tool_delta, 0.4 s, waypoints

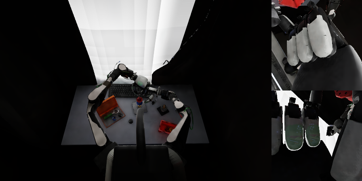R 61 1042 602, -74 -21 -64, 66 0 -75, 54, tips 36 109 78, 40 32 87, 18 74 8, 34 71 -5, 48 69 -18. L 30 917 581, -8 78 -62, 98 -3 -17, 30, tips 29 -97 89, 32 -44 95, 16 -73 20, 28 -76 2, 48 -71 -4. Camera 1170, 0 83 55, 100 0 0

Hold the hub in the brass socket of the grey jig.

R501499516501500500499t500500500i500500500 L508500514499500499485t500500500i500500500
